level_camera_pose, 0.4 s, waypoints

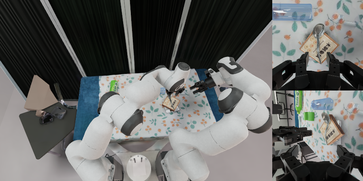R 391 989 575, -83 53 -19, 52 85 11, 85. L 253 1017 561, 0 100 0, 99 0 10, 40. Camera 1174, -2 86 51, 100 2 0
R598747394417553481552585511085 L563754390500600500599500510040

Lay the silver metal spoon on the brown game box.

done
